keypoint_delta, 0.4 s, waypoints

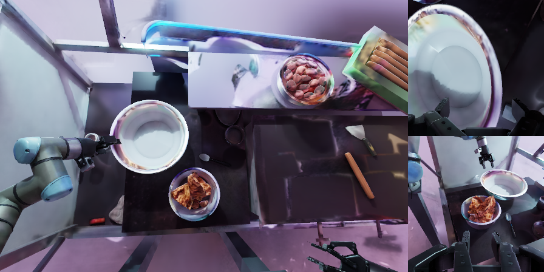R 372 580 -215, -73 64 25, 33 0 95, 34. L -340 838 135, 39 90 19, -80 44 -41, 87. Camera 993, 8 97 22, 100 -8 0

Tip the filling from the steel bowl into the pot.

R500500500501500504499500496 L501485500495502499502499503
